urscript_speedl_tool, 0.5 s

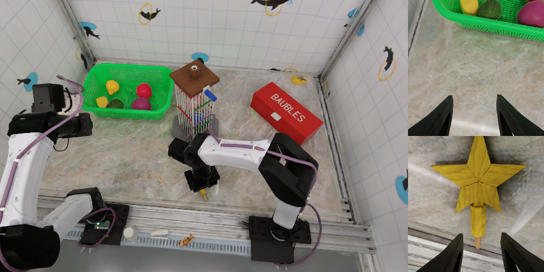R 15 786 270, 6 99 -10, 93 -2 37, 35. L -371 630 418, -7 83 56, 99 0 13, 40. Camera 829, 2 85 52, 100 -2 0

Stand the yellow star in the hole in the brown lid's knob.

speedl(in_tool([-0.008, 0.008, 0.027, -0.03, -0.03, -0.01]), a=5) # right
rq_move(164) # right
speedl(in_tool([0.000, 0.000, 0.000, 0.00, 0.00, 0.00]), a=5) # left
rq_move(149) # left
